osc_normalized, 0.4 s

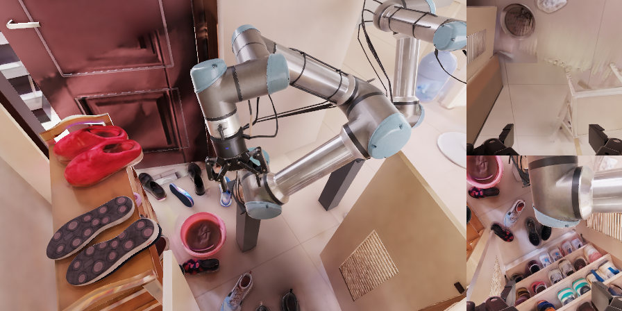R 185 -450 947, 38 9 -92, 40 88 25, 87. L 381 358 989, 48 -1 -88, -1 100 -1, 88. Camera 516 -635 1522, -58 28 -76, 43 90 0

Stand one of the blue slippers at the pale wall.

[-0.617, -0.180, -0.281, 0.205, 0.154, -0.390, -0.99, 0.000, 0.000, 0.000, 0.000, 0.000, 0.000, -1.00]
